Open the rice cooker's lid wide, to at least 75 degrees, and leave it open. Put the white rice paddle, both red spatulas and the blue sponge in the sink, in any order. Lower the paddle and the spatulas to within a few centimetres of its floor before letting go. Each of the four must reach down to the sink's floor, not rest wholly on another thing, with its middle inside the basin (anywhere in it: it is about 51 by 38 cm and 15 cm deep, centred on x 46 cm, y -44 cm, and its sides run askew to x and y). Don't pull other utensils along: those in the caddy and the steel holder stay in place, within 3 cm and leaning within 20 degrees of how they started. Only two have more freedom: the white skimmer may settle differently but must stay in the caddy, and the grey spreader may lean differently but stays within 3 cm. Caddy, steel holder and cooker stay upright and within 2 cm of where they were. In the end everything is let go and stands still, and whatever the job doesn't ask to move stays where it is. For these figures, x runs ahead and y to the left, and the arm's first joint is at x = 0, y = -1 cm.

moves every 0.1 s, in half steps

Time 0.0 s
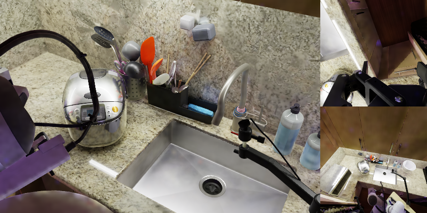C539 R439625343502598521420514442087e514561236

R504504522503502501460
R505506543503504503460
R509512584508510504460
R515518620510514505460
R520526658512518504470
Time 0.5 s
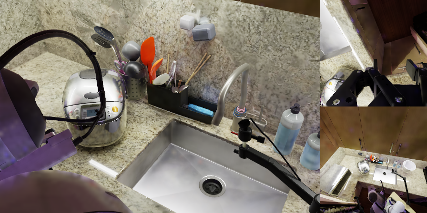C539 R441627352500597524417513446050e511559240

R522530681513520506480
R521530696513520506490
R518528704513522506500
R516526707515522505500
R515526707515522505500
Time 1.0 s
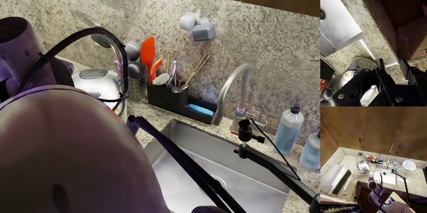C539 R445632381498595531411513457035e500551255

R513526708515524505500
R513526710515524507500
R514526712515524507500
R514526712515524507500
R515528714515524507500
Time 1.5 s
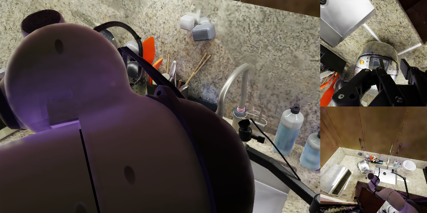C539 R450638418499591541405511472035e490549284

R515528714517524507500
R515528714518524508500
R515528714518524508500
R505536698515522507500
R496544684515520507500
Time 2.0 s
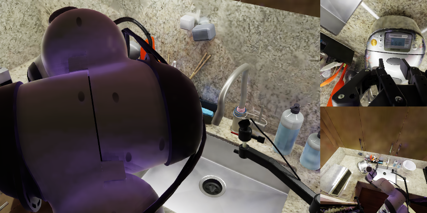C539 R453643448500588547402508485035e485555309

R482552657515516505500
R472558635514514503500
R471552608511510502500
R469544592511508502500
R474528571509506501500
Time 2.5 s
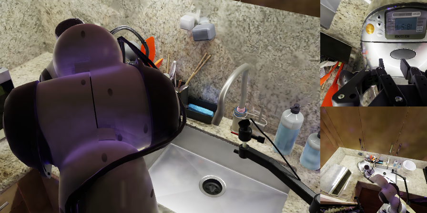C539 R449656469501586551400506493035e481568328

R482516557509506501500
R490502542508504499500
R494494530508504499500
R497488522506502500500
R498488518506502500500
